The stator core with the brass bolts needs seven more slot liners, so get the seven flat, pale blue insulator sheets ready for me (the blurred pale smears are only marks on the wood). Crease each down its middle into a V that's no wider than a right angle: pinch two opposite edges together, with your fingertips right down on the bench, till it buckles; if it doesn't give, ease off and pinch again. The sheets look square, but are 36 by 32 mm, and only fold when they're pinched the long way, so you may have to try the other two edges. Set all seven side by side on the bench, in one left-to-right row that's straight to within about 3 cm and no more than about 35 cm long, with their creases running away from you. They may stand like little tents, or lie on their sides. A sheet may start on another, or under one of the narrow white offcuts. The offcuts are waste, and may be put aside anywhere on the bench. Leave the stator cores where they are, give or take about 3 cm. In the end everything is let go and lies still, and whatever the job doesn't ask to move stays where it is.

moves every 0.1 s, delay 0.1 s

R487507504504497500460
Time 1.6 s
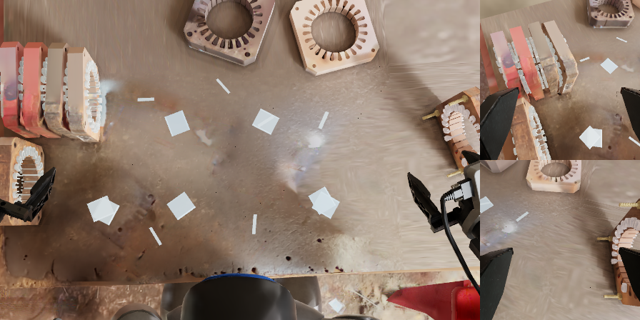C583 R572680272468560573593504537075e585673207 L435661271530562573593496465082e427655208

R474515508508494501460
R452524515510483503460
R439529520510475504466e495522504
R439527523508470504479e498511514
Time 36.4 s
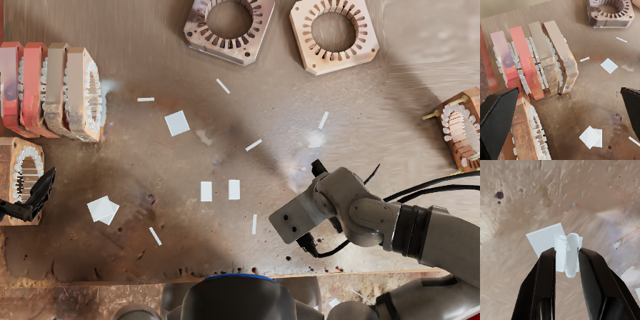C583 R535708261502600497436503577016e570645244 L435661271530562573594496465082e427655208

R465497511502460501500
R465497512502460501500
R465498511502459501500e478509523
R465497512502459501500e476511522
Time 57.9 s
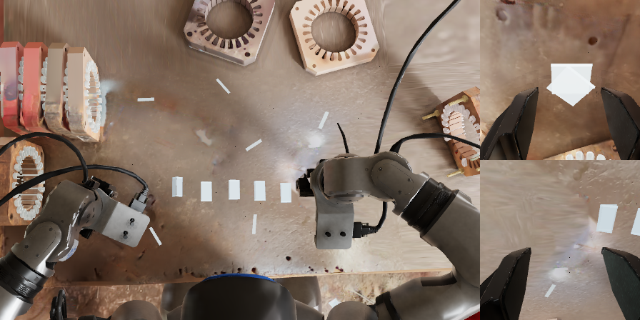C583 R536701267502600500400502499055e572645242 L449711256499600497456497410050e426659217

L500503499
L500506499
L500507499
L500507499
L500507499
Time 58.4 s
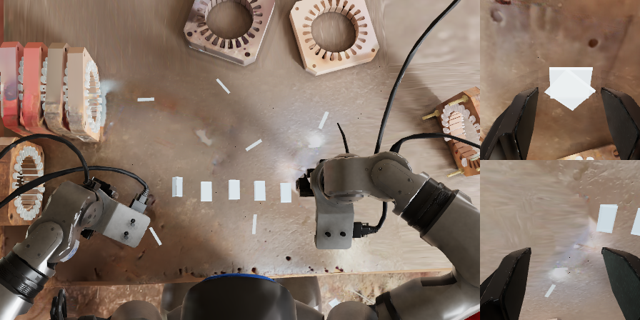C583 R536701267502600500400502499055e572645242 L449713256499600497456497410050e426659217

L500507499
L500507500
L500508500
L500508500
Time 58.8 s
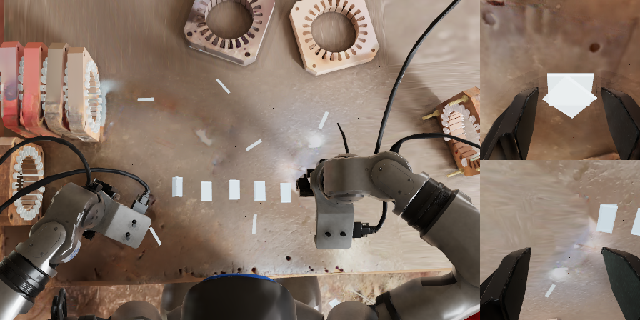C583 R536701267502600500400502499055e572645242 L449715256499600497456497410050e426659218

L500508500
L500500500
L500500500
L500499499
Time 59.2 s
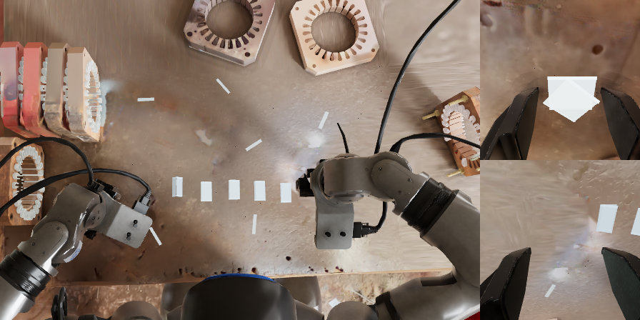C583 R536701267502600500400502499055e572645242 L449716256499600498456498410049e426659218

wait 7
L500498501
L500497501502500500500
L500497501502500500484
L501498500501500500484
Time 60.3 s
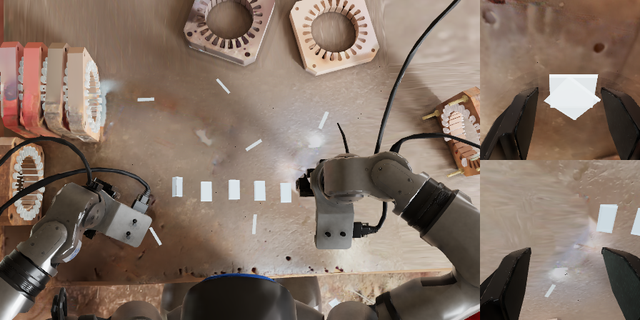C583 R536701267502600500400502499055e572645242 L449715256499600499457499410040e425659218

L501499500500500500491
hold
hold
hold
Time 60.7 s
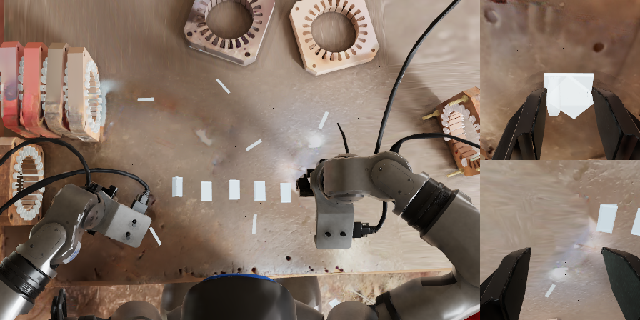C583 R536701267502600500400502499055e572645242 L449715256499600499457499410035e425659217

hold
L500500500500501500477
L500500500500501500477
L500500500500500500479
L499503498499499500484
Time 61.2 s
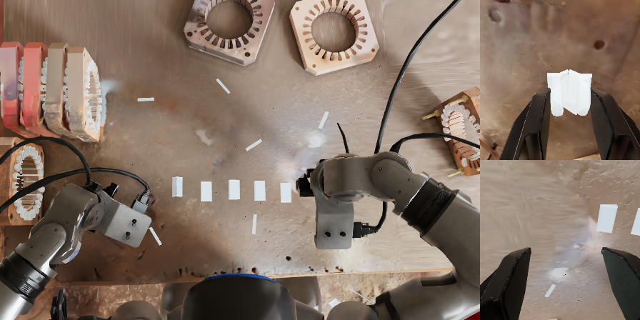C583 R536701267502600500400502499055e572645242 L449715257499600500456499410019e425659217

L499503498499499500493
L499502498499500500493
L500501499499500500493
L500501499
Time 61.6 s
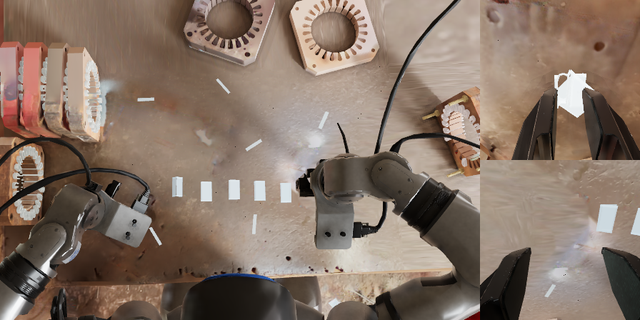C583 R536701267502600500400502499055e572645242 L449715256499600500456499410019e425659217

hold
hold
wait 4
L500488499
L500475499
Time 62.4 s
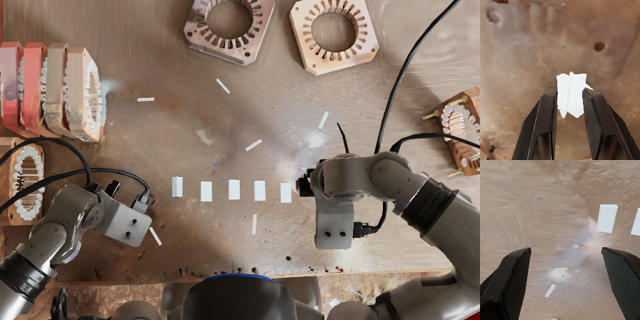C583 R536701267502600500400502499055e572645242 L449715256499600498457498410019e426659217

L506472504501509500490
L511477508502518500490
L517486511502530500504
L521492514502538499500
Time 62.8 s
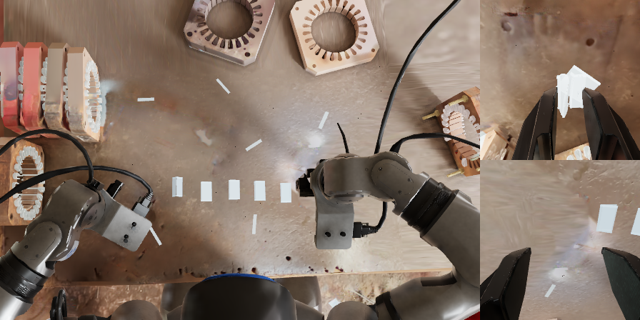C583 R536701267502600500400502499055e572645242 L453707258498600497436497423019e426657221

L524495515502542499490
L525496515502543499490
L525496515502543499504
L525496516502544498500
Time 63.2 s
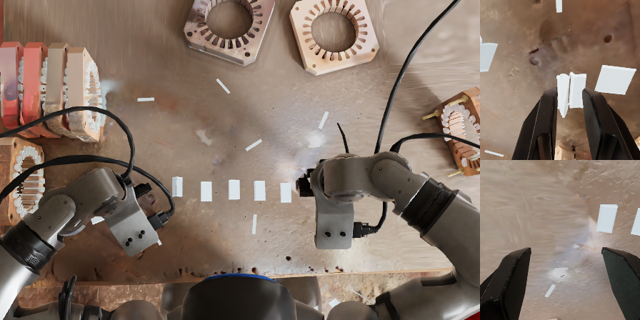C583 R536701267502600500400502499055e572645242 L461707261498600497408496460019e429656230

L520502514502536498490
L516508512503529498490
L509514508503516499504
L505517507503508499500
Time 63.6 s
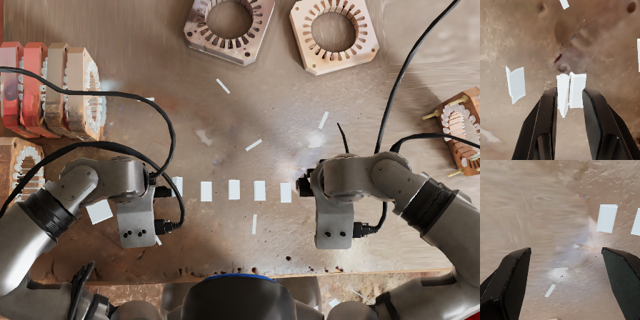C583 R536701267502600500400502499055e572645242 L466712264498600497400498498019e432656238

L502514506503502499490
L502510505503500499490
L502503505503500499519
L502501504503500499519
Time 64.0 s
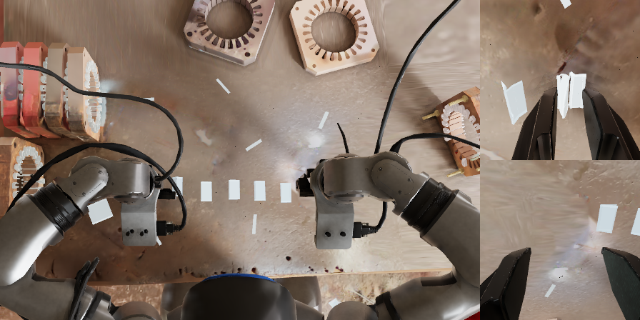C583 R536701267502600500400502499055e572645242 L467716264498600498400498499023e433657240

L501498503502500500512
L502498502
L502498502
L502498502
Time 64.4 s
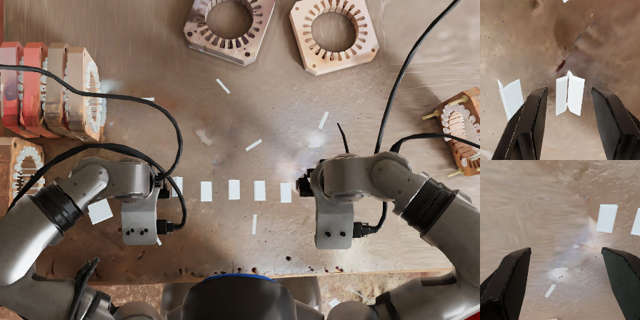C583 R536701267502600500400502499055e572645242 L466716265498600499400498499035e433657240

L502498502
L502498502
L502498502
L501498502
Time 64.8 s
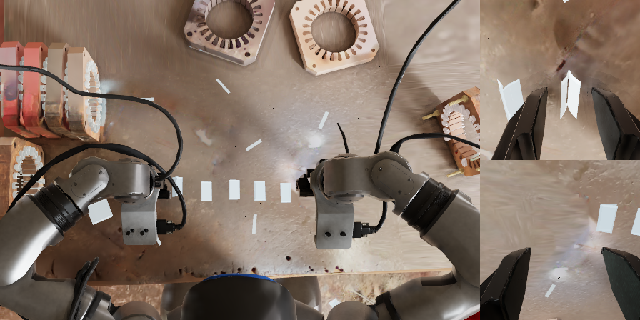C583 R536701267502600500400502499055e572645242 L466716265498600499400498499035e433657240

L501498502
L502498502
L502498502
L502498502
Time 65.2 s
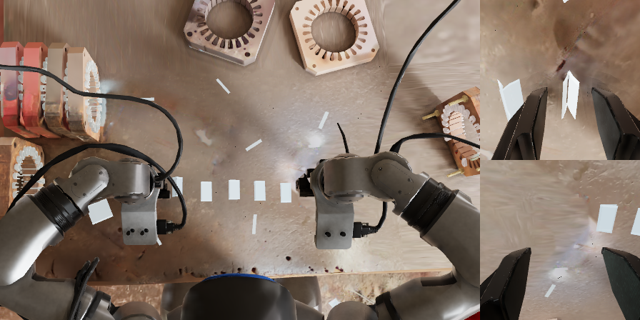C583 R536701267502600500400502499055e572645242 L466716265498600499400498499035e433657240

L502498502
L502498502
L502498502
L502498502
L502498502
L502498502
L501498502
L501498502
L502498502
L502498502
L502498502
L502498502
L501493502
L500487502
L507488502501500499493
L512491503502500498493
L513494503502500499491
